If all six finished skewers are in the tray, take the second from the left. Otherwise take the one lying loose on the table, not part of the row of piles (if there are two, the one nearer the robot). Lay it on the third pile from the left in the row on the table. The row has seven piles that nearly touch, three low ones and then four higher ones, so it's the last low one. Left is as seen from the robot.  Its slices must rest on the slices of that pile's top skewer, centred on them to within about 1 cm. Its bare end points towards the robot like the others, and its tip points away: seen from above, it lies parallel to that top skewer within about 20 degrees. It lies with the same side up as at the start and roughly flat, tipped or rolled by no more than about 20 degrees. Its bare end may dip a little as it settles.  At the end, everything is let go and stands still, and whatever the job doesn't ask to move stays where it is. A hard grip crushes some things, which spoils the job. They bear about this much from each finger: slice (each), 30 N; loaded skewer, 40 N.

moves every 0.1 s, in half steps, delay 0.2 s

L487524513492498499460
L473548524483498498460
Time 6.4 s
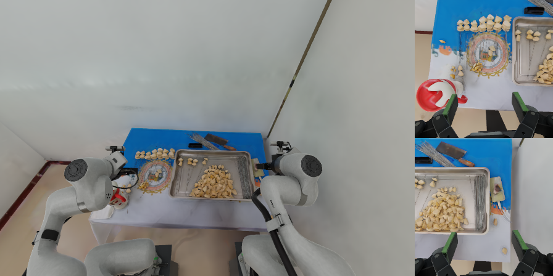C551 R583691361498586551600500504090e575649209 L402694351498589546600499505091e426647205

L471550525483498498460
L460558536475496497460
L452560542469496499460
L450556543469496499460
L447562549460496498463
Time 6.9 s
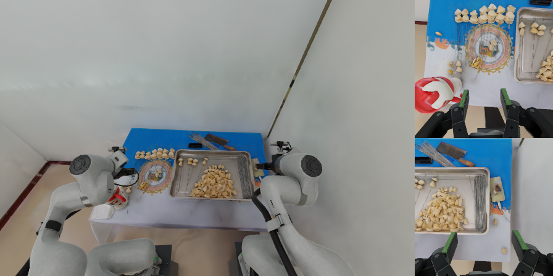C551 R583691361498586551600500504090e575649209 L400702353500593538600497507052e425641212

L444566548455496497473
L452552539460496498482
L451554538456496496493
L450558536452496497500
L461540528462498496500
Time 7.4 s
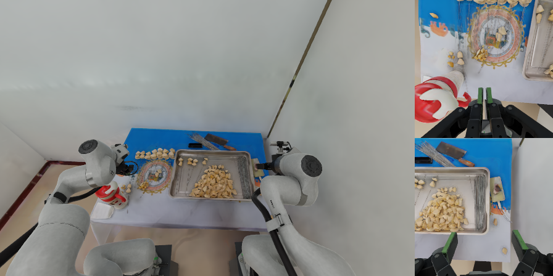C551 R583691361498586551600500504090e575649209 L392716360501599515599497512010e421627236

L458548530459496496500
L456556531454496495500
L450566531448494495500
L447574536445494494500
L457558533456496496500
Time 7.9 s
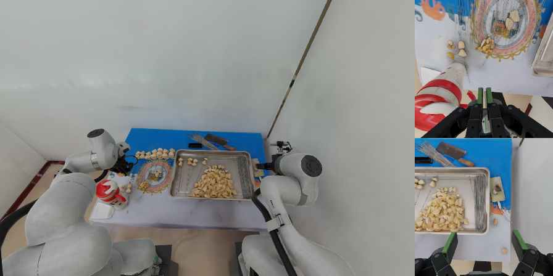C551 R583691361498586551600500504090e575649209 L386727364505599490599497516010e417623261

L459560532458496495500
L459562529458496495500
L465552524464496495500
L463560524465494494500
L464568522465494494500
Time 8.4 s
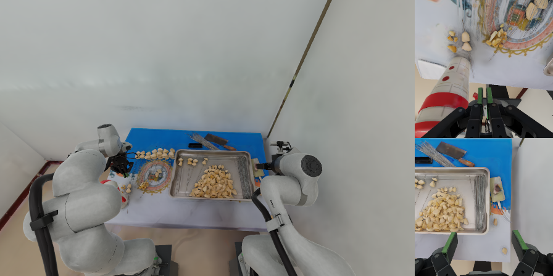C551 R583691361498586551600500504090e575649209 L380739367507594467598499519010e413626286

L462576519464494492500
L473556518474496492500
L475560514482498493500
L478564507492500493500
L476570501495500494500
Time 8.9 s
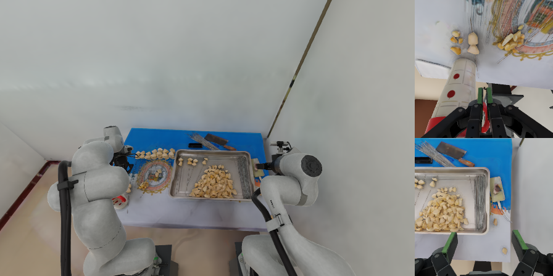C551 R583691361498586551600500504090e575649209 L373754369509586450598502522010e408636306

L480554503
L483556498
L487554493
L491554489504500495500
L495550484504500495500
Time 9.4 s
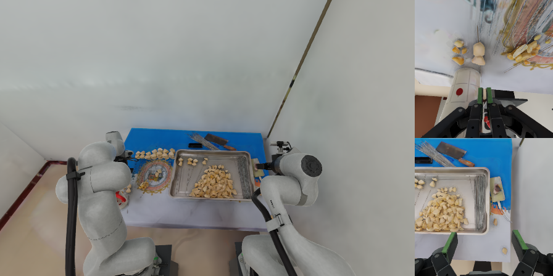C551 R583691361498586551600500504090e575649209 L370765367510584447597503522010e406641313

L498542484504500495500
L501534484504502495500
L502526486504502495500
L503520488504502495500
L503518488505500496500
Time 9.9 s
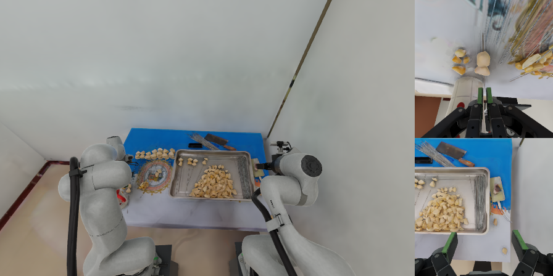C551 R583691361498586551600500504090e575649209 L368773365510584447597502522010e405643316

L501518489505500496500
L502518486505500496500
L503516488504500495500
L503510490504502495500
L504506495504502495500
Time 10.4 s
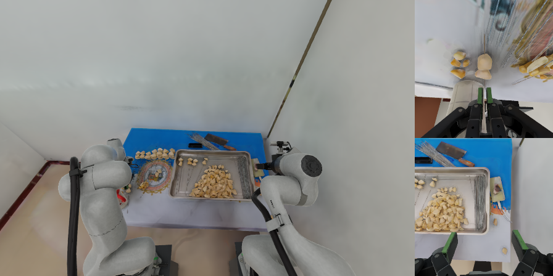C551 R583691361498586551600500504090e575649209 L368776363510584447597503523010e405644316

L503504498504502495500
L503502500
hold
hold
hold
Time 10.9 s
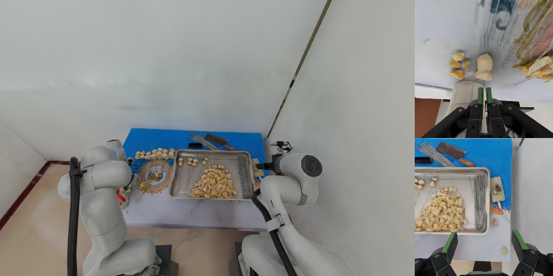C551 R583691361498586551600500504090e575649209 L368777362511584447598501522010e404644316

hold
hold
hold
hold
hold
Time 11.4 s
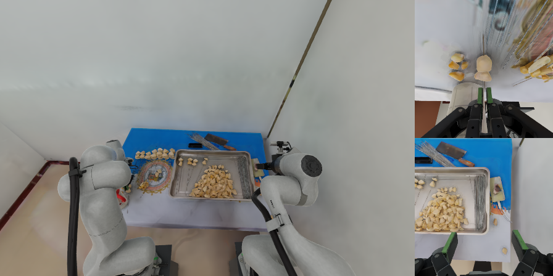C551 R583691361498586551600500504090e575649209 L368778362512585448598500522010e404644316

hold
L504508489
L508520481
L509528475
L509530475
L507528477
L507526482
L503520488
L501516492
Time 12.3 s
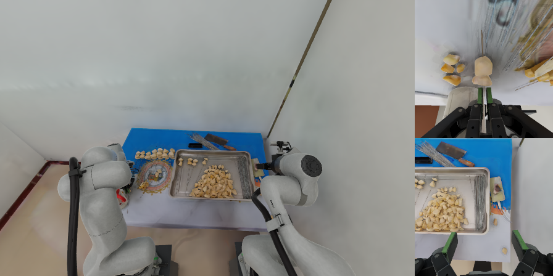C551 R583691361498586551600500504090e575649209 L370783358512585448598500522010e404644316

L501516494
L501516494
L501516494
L501516494
L499514496
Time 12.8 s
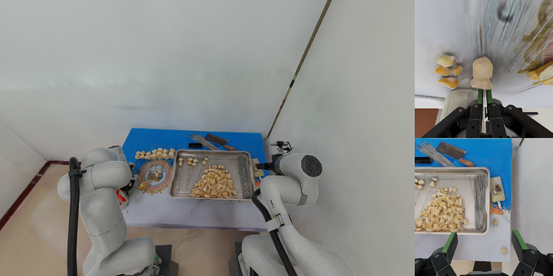C551 R583691361498586551600500504090e575649209 L370784356512585448598500521010e404644316

L499514498
L498516501
L498514501
L498512501
L498510501
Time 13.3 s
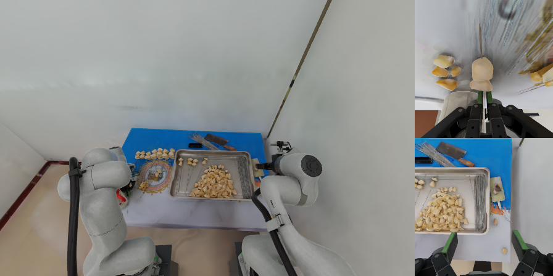C551 R583691361498586551600500504090e575649209 L371786356512585449598500522010e404644316

L497510502
L497510502
L498508504
L498506504
L499504506
L499504506
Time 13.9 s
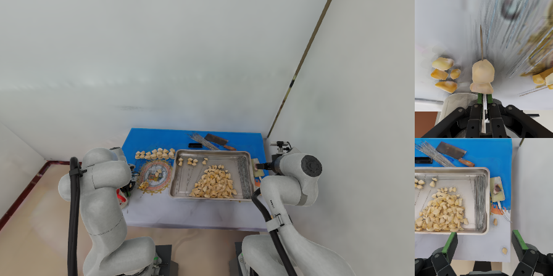C551 R583691361498586551600500504090e575649209 L370787355512585448598500522010e404644316

L499504506
L499504506
L499504506
L499504506
L499504506
L499504506
L499504506
L499504506500500500490
L499504506500500500490
L499504506500500500493
L499502506
L499502506
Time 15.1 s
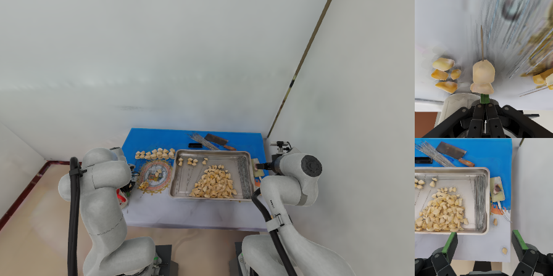C551 R583691361498586551600500504090e575649209 L370787355512585448598500522001e404644316

L499502506
L499502506
L500502503
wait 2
L500490507
L500476513
L505450529
L510426540
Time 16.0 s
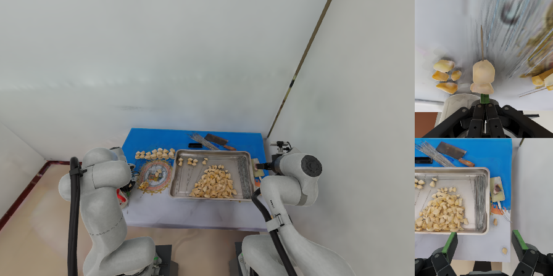C551 R583691361498586551600500504090e575649209 L370787356511585449598500521001e404644317

L523406556
L533394566
L537396568
L539402564495496504499
L526430538495496504499
